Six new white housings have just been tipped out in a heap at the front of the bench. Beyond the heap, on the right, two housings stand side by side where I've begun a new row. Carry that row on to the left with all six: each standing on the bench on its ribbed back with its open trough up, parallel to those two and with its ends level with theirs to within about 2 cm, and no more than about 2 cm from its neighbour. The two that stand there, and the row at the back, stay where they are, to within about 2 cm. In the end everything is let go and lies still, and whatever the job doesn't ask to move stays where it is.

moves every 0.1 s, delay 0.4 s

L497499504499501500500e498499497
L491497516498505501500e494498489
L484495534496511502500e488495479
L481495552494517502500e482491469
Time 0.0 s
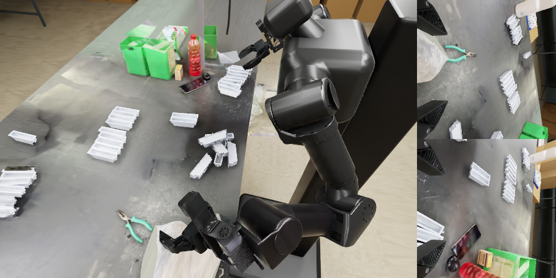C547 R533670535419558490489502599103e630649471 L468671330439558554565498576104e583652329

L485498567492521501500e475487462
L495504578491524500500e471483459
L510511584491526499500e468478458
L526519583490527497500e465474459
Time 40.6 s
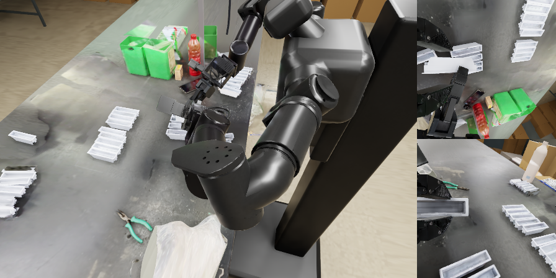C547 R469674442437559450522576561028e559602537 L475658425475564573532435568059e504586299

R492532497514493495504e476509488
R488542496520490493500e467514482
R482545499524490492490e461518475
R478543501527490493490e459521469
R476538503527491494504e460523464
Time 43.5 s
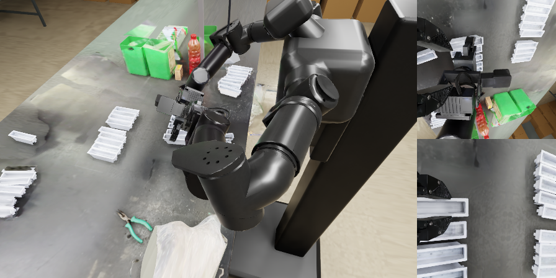C547 R453713447462593504511500599028e528623506 L475659425475564573532435569059e504586299

R501504499
R501502501
R501501501500500500495
R500489501500500500492
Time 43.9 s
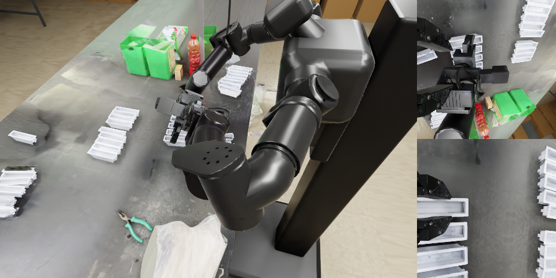C547 R453717447463593505511500599028e528624505 L475659425475564573532435569059e504586299

R500477500500500500493
R498468500500500501507
R498466500500500501509
R498466500500499500510
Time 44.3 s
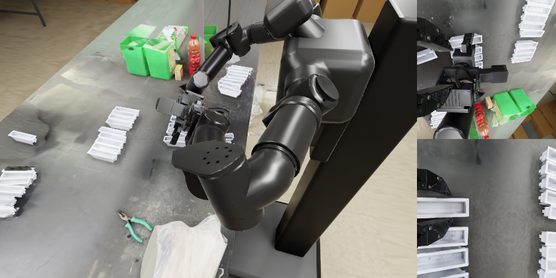C547 R453717447463593504511500599039e528624505 L475659425475564573532435569059e504586299

R497466500500499501505
R497478501
R499491500
hold
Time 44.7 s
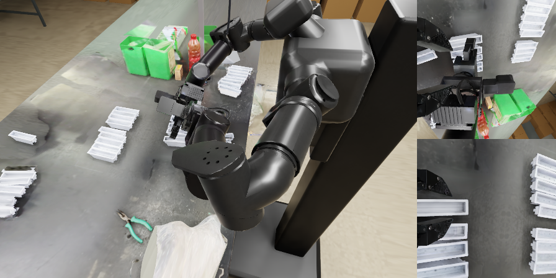C547 R454708447463593504511500599039e528621508 L475659425475564573532435569059e504586299

hold
hold
R503500500e500498502
R513502501502497501500e502494507
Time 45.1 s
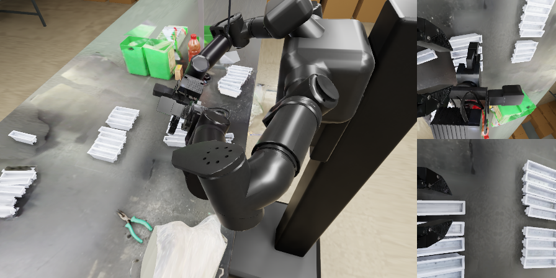C547 R453699447462593504511500599043e528617510 L475659425475564573532435569059e504586299

R528506502504494502500e505488513
R544509504505491502500e508483519
R559511506504490500500e511480522
R569511507502491498500e514479523
R574509507500493496500e516480522
R571505506498495495500e515482520
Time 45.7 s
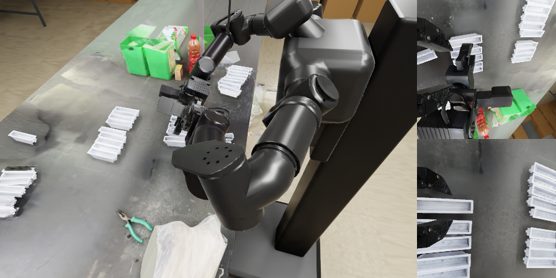C547 R458700447461592505507498600043e528615512 L475659425475564573532435569059e504586299

R558501505498497496500e513485516
R537499503498499497500e509491509
R515499501e504496504
R502499500
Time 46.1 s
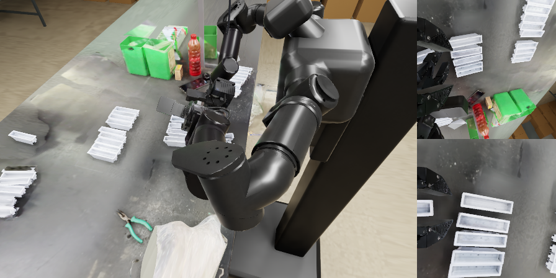C547 R484704449462593503495495600043e534607521 L475659425475564573532435569059e504586299

hold
hold
hold
R500506499500500500509
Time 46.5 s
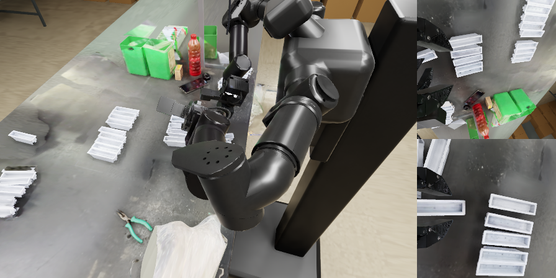C547 R501705450466594500493498600043e538603525 L475659425475564573532435569059e504586299

R501512500500500499509
R502516500500500499507
R502515500
R503516500
R502517500
R502517500
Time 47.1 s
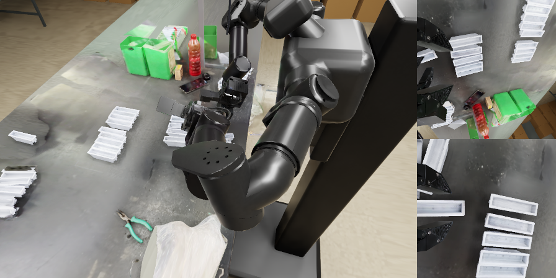C547 R500706450467594499493498600049e537604525 L475659425475564573532435569059e504586299

R501513500
R502510500
R501508500
R501506500500500499470
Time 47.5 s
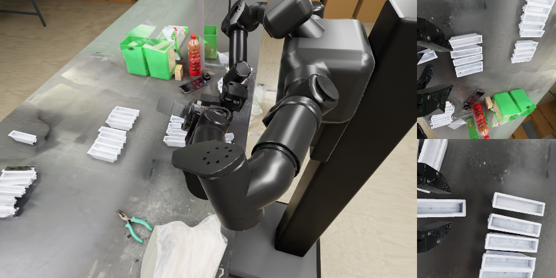C547 R500713450467594500493498600051e537608524 L475659425475564573532435569059e504586299

R500504500500500499470
R500503500500500500476
R501502499500500500490
R501501499500500500493
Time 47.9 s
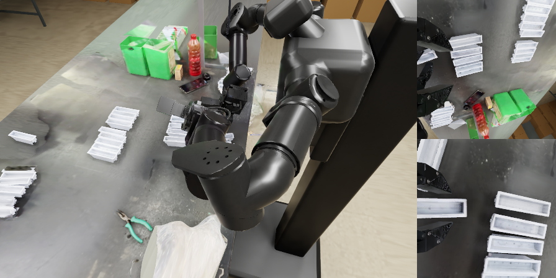C547 R501716450467594500493498600049e537609523 L475659425475564573532435569059e504586299

R501501500500500500493
R501485500500500500493
R501468500
R497457499
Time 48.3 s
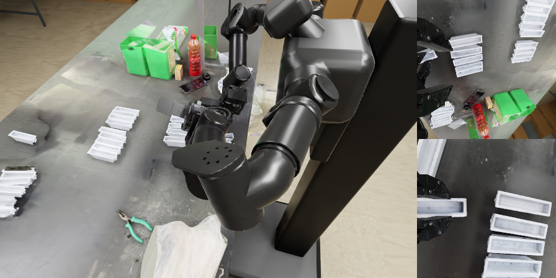C547 R500717450467594499494498600028e537609523 L475659425475564573532435569060e504586299

R496456500
R496473500
R496489500
R499498501
hold
